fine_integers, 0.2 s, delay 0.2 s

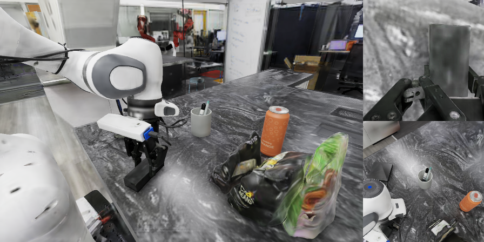R 234 -29 23, -19 -4 -98, -19 98 0, 49. Camera 11 -383 385, 66 60 -45, 66 -75 -4
23373,-2903,2331,2812,-29365,309,4930

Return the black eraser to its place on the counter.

24243,-3273,1862,3094,-29519,292,936
